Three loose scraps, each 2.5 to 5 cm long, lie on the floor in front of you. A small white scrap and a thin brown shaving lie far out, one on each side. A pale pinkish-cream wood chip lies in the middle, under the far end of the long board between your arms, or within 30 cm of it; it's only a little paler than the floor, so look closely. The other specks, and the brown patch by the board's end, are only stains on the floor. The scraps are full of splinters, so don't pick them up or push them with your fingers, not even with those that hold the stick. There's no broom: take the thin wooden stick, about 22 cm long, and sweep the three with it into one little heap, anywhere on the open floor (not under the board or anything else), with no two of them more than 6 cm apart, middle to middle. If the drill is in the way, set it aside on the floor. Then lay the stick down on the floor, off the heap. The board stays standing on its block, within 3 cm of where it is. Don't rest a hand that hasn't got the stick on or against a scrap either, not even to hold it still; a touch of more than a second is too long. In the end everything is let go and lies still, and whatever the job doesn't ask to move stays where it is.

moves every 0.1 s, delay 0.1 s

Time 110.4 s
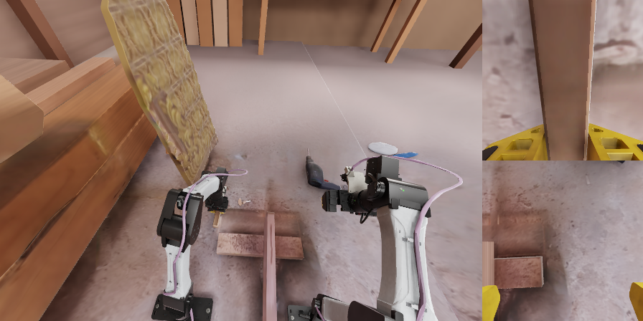C547 R584637327504590544600500492094 L475705356500600499600500492023

L501517504
L501518505
L501516504500499500521
L501515503499499501521
L501513502499499501514
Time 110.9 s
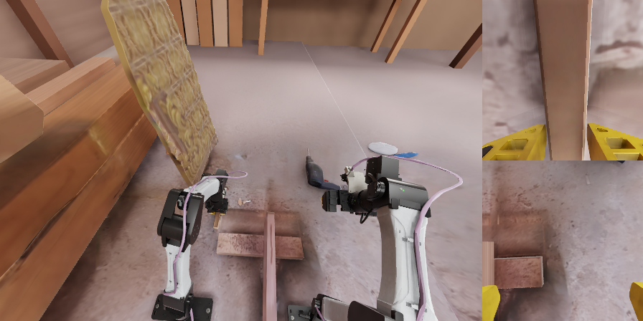C547 R584637327504590544600500492094 L475708356500600500600500492036

L500512501
L500512501
L500511501
L500495500
L500475500
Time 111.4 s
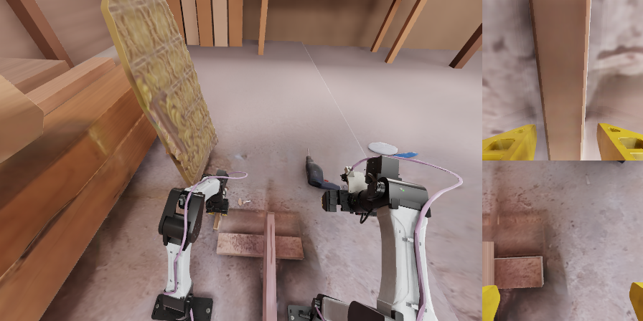C547 R584637327504590544600500492094 L475710356500600500600500492043

L494451497504499499500
L487433494508499499500
L479421486512499499507
L472418482514499499507
L467425477514499500518
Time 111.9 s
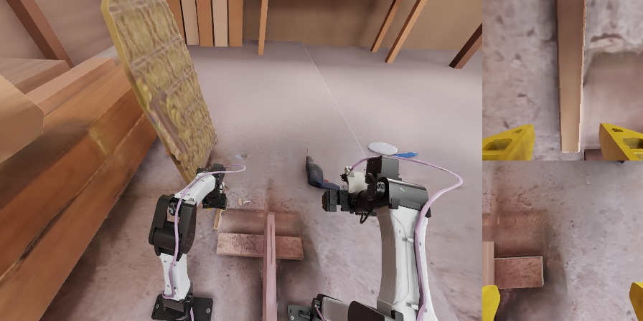C547 R584637327504590544600500492094 L473692355502600508600499493048

L466433473512500501514
L466437473511501501521
L467437474512502501514
L468435475513502501521
L471430477514502501515
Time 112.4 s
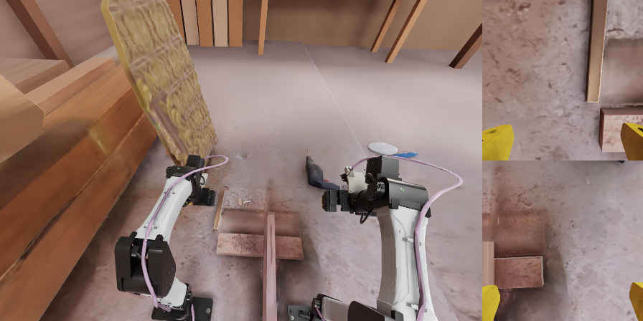C547 R584637327504590544600500492094 L458665346502597526600499497084

L472427478515502501510
L473428476515503500500
L477438476513503500500
L482447478511504500500
L492466484507505500500
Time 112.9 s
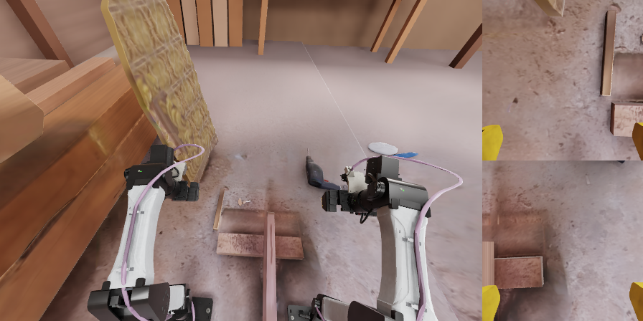C547 R584637327504590544600500492094 L446640339500590543600500500093

L499481490504505500500
L503490494502505500500
L503491496503503500500
L502490498504503500500
L501489499505502500500
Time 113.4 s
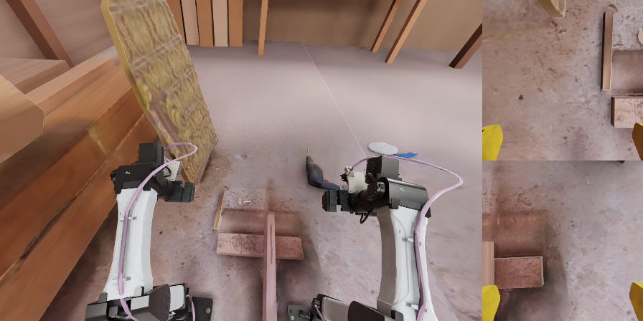C547 R584637327504590544600500492094 L445638337502591542600499497093

L501490499505502500500
L500491499504501501500
L500493500
L500497501
L499500501
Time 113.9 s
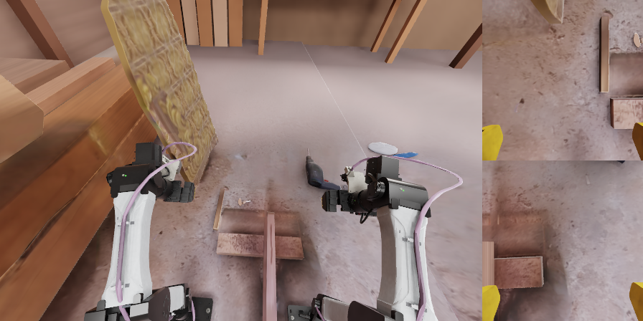C547 R584637327504590544600500492094 L445635336503589546600500495093

hold
L500502501
hold
hold
hold
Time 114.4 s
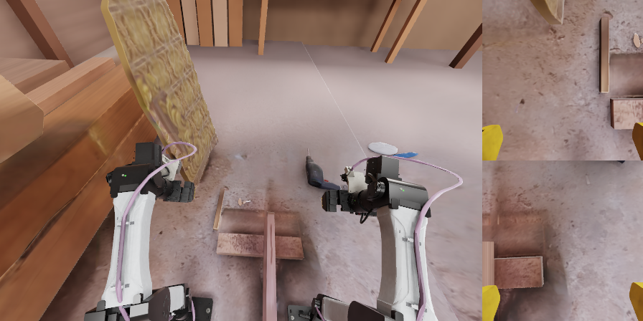C547 R584637327504590544600500492094 L445635336503589546600500495093

hold
hold
hold
L499501501
hold
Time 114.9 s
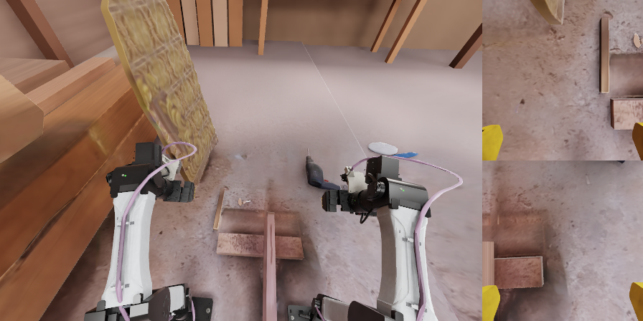C547 R584637327504590544600500492094 L445635336502589546600500495093

hold
hold
hold
hold
hold
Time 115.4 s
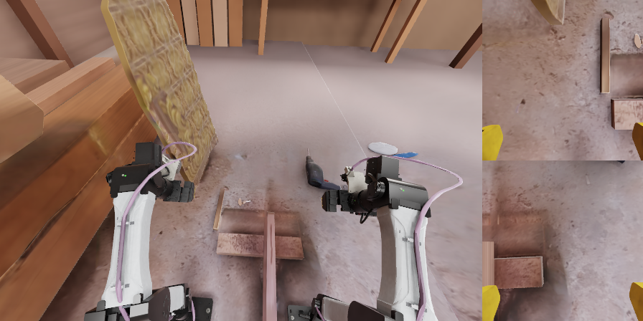C547 R584637327504590544600500492094 L445635336502589546600500495093

done
